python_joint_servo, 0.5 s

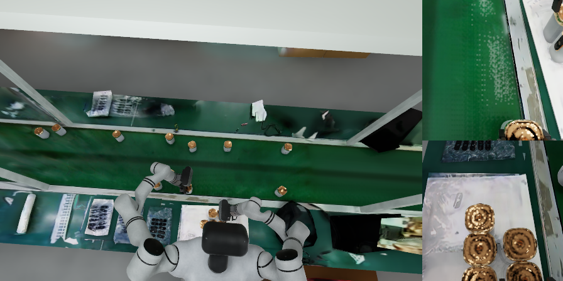R joints 25 108 -128 -102 -135 -81 145, 207 -42 97, -1 34 -94, 100 3 0, 58. L joints -39 -91 118 61 102 72 -103, 338 176 96, -3 -34 -94, -100 9 0, 49. Camera 67 44 1385, 41 1 -91, 7 -100 2
right.servo_j([0.433, 1.892, -2.242, -1.789, -2.353, -1.409, 2.527])
right.gripper.move(0.058)
left.servo_j([-0.681, -1.589, 2.060, 1.070, 1.785, 1.263, -1.805])
left.gripper.move(0.049)

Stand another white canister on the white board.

right.servo_j([0.425, 1.865, -2.078, -1.916, -2.430, -1.659, 2.983])
right.gripper.move(0.057)
left.servo_j([-0.392, -1.624, 2.248, 1.828, 2.179, 1.255, -2.537])
left.gripper.move(0.037)
